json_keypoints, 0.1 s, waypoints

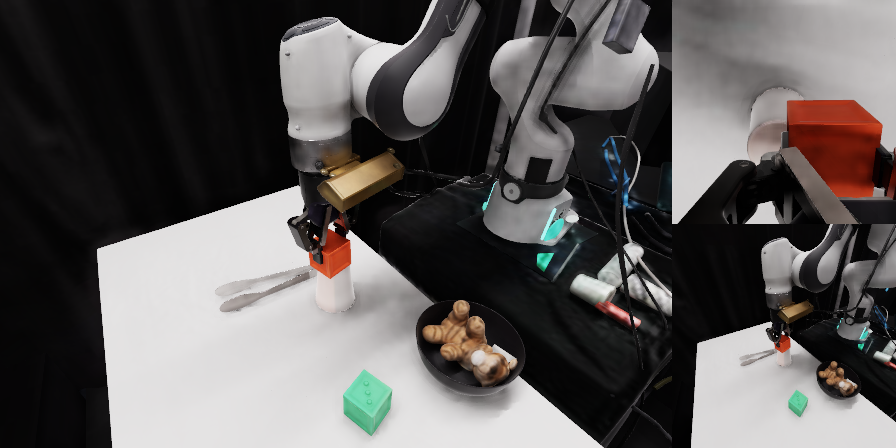R 468 -49 173, -1 2 -100, 97 23 -1, 49. Camera 690 363 556, -41 -71 -57, -86 51 -3
{"arm": {"points": [469.3, -51.6, 293.2, 434.3, -57.1, 173.5, 500.9, -41.2, 172.9]}}

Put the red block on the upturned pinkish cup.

{"arm": {"points": [450.9, -68.3, 296.6, 437.1, -72.2, 176.7, 464.4, -65.2, 176.6]}}
